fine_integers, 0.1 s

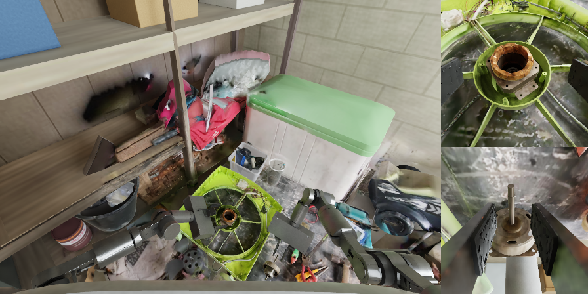R 417 -257 67, -35 25 -90, -60 -80 1, 29. L 551 -2 152, 38 -67 -64, -92 -34 -19, 94. Base. Camera 58 2 1023, 74 0 -67, 0 -100 1
41748,-25717,6666,-27899,9288,6385,2896,55120,-227,15247,20470,-15624,11163,9400,0,0,0

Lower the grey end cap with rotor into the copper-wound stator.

41675,-25567,6360,-27899,9288,6385,2681,55461,-225,14740,20372,-15536,11240,9400,-10,-4,-6
